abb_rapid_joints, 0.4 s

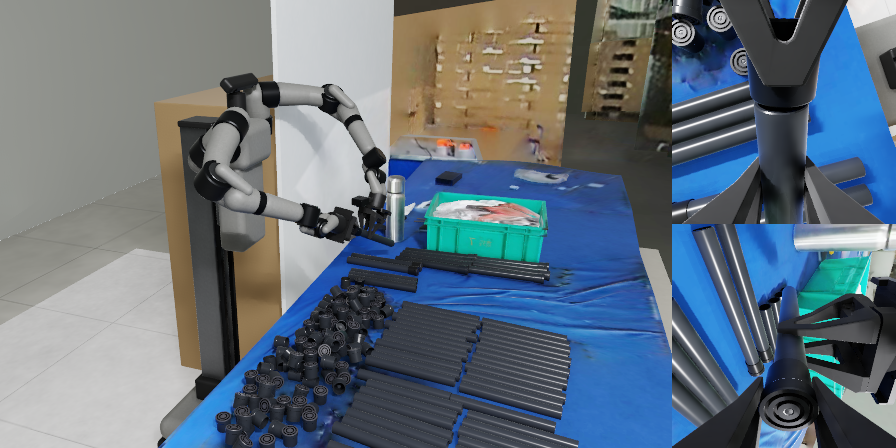R joints -43 62 -69 -118 -46 -19 -4, 375 -8 170, 29 83 -48, 17 45 88, 30. L joints -86 36 -102 -86 37 -1 -47, 398 53 139, -15 -44 -89, -95 32 0, 24. Camera 898 -1663 826, -31 89 -34, 94 33 0
T_ROB_R: MoveAbsJ [-43.2,61.7,-68.8,-118.0,-45.8,-18.6,-4.3], vmax, fine, tool0;
T_ROB_R: g_MoveTo 30.5;
T_ROB_L: MoveAbsJ [-85.5,36.0,-101.7,-86.1,37.1,-1.2,-47.4], vmax, fine, tool0;
T_ROB_L: g_MoveTo 23.8;

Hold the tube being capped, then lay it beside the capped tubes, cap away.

T_ROB_R: MoveAbsJ [-42.5,59.9,-69.0,-117.5,-46.0,-17.7,-5.3], vmax, fine, tool0;
T_ROB_R: g_MoveTo 18.2;
T_ROB_L: MoveAbsJ [-85.4,35.9,-101.7,-86.2,36.8,-2.0,-47.4], vmax, fine, tool0;
T_ROB_L: g_MoveTo 9.8;
